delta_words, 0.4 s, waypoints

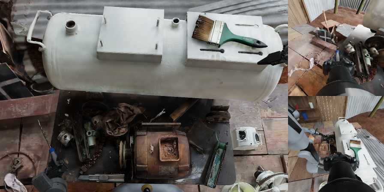R 305 537 316, -66 74 10, 16 0 99, 0. L -364 996 134, -32 72 62, 84 -9 54, 23. Camera 1013, 0 92 38, 100 0 0

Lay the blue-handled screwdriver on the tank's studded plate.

R right 0 tipaway 0 L left 31 up 147 away 11 tipaway 7 cw 24 tipright 6 close 23
